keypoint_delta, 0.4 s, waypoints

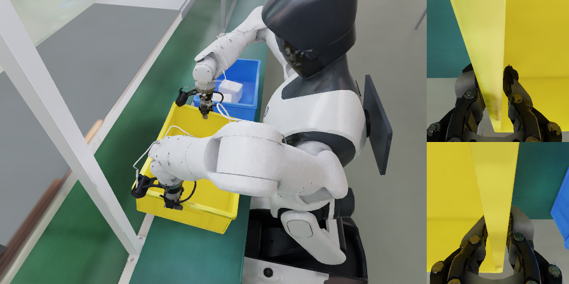R -32 790 873, -3 100 0, 18 0 98, 15. L -125 786 432, -4 100 0, 20 0 98, 13. Camera 1042, 0 74 67, 100 0 0

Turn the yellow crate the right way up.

R500499495509500515504500485 L502501494504499486509500512
